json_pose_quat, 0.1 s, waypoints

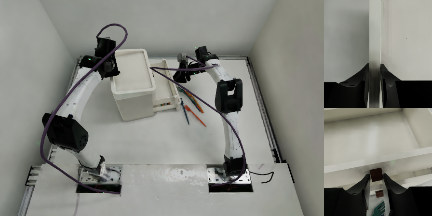R 491 -54 118, -8 95 -31, 100 7 -3, 18. L 415 254 262, 69 18 -70, 25 -97 0, 15. Camera -175 12 950, 50 0 -87, 1 -100 0
{"right": {"position": [0.491, -0.054, 0.118], "rotation": [0.438, -0.559, -0.585, -0.390], "gripper": 0.018}, "left": {"position": [0.415, 0.254, 0.262], "rotation": [0.051, -0.915, -0.117, -0.383], "gripper": 0.015}}

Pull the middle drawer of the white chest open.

{"right": {"position": [0.492, -0.057, 0.120], "rotation": [0.425, -0.569, -0.588, -0.387], "gripper": 0.000}, "left": {"position": [0.415, 0.254, 0.256], "rotation": [0.047, -0.918, -0.114, -0.377], "gripper": 0.000}}
